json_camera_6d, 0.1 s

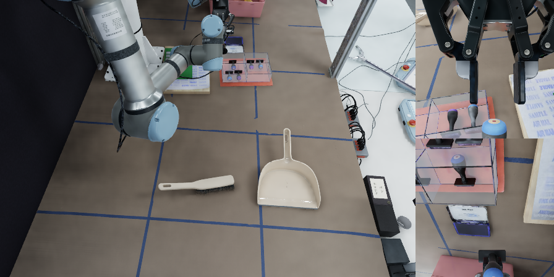R 54 -478 1306, 13 -26 96, -99 1 14, 38. L 64 -496 1366, 3 99 14, -99 1 13, 15. Camera 1000, 1 -57 -82
{"right": {"position": [0.054, -0.478, 1.306], "rotation": [0.049, 0.966, 0.254, -0.990, 0.013, 0.142], "gripper": 0.038}, "left": {"position": [0.064, -0.496, 1.366], "rotation": [-0.129, 0.146, -0.981, -0.991, 0.014, 0.133], "gripper": 0.015}}

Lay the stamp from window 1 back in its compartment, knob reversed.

{"right": {"position": [0.060, -0.427, 1.249], "rotation": [0.057, 0.998, 0.031, -0.993, 0.053, 0.107], "gripper": 0.038}, "left": {"position": [0.081, -0.484, 1.363], "rotation": [0.149, 0.200, -0.968, -0.988, 0.062, -0.139], "gripper": 0.000}}
